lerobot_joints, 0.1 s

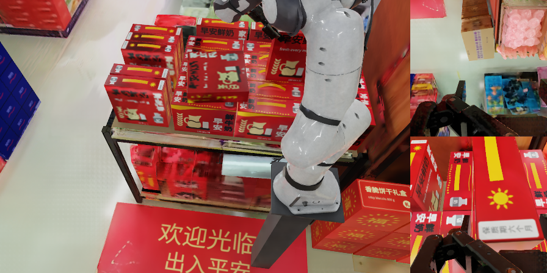R joints -49 19 -15 -109 -40 99 -51, 77 -810 418, -77 1 -64, 0 100 0, 82. L joints 1 -63 9 -162 6 126 3, 345 325 565, 45 1 -89, 0 100 2, 88. Camera 247 197 1136, 7 -56 -83, -99 -13 0
{"right_j1.pos": -49.0, "right_j2.pos": 18.8, "right_j3.pos": -15.4, "right_j4.pos": -108.6, "right_j5.pos": -39.6, "right_j6.pos": 98.6, "right_j7.pos": -50.6, "right_grip.pos": 94, "left_j1.pos": 0.7, "left_j2.pos": -63.1, "left_j3.pos": 9.4, "left_j4.pos": -161.6, "left_j5.pos": 6.5, "left_j6.pos": 125.7, "left_j7.pos": 2.7, "left_grip.pos": 100}

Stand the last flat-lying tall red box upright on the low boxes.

{"right_j1.pos": -48.5, "right_j2.pos": 18.0, "right_j3.pos": -15.2, "right_j4.pos": -106.7, "right_j5.pos": -39.3, "right_j6.pos": 96.0, "right_j7.pos": -51.8, "right_grip.pos": 99, "left_j1.pos": 0.7, "left_j2.pos": -63.1, "left_j3.pos": 9.4, "left_j4.pos": -161.6, "left_j5.pos": 6.5, "left_j6.pos": 125.7, "left_j7.pos": 2.7, "left_grip.pos": 100}
